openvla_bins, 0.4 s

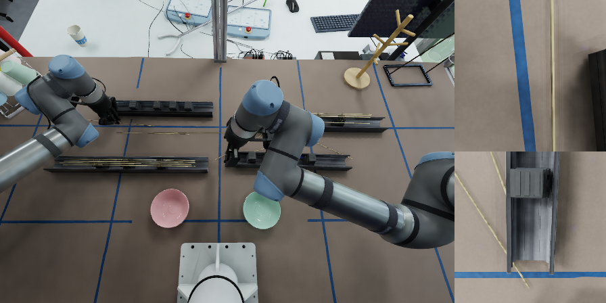R -2 -5 703, -27 36 90, 0 93 -37, 88. L -481 -135 881, -2 36 93, 8 -93 37, 15. Camera 808, 2 -37 -93

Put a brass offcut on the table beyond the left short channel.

128 128 128 128 128 128 254 128 129 129 128 128 128 42
